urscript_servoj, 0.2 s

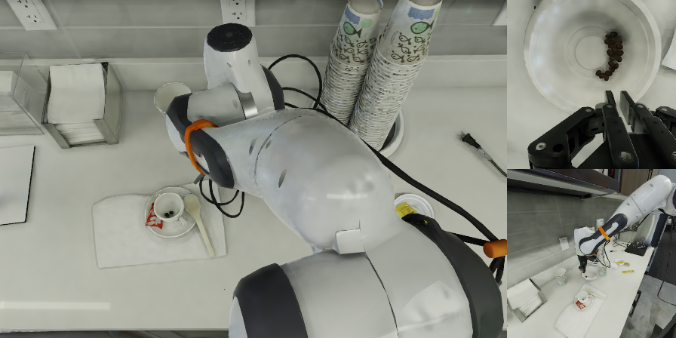R joints 14 43 10 -88 -9 132 -5, 661 269 76, 2 0 -100, -55 84 -1, 15. Camera 204 157 893, 44 7 -89, 14 -99 -1
servoj([0.2439, 0.7438, 0.1711, -1.5398, -0.1621, 2.3075, -0.0926])
rq_move(213)

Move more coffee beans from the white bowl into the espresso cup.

servoj([0.2388, 0.7230, 0.1813, -1.5389, -0.1611, 2.2657, -0.1233])
rq_move(211)
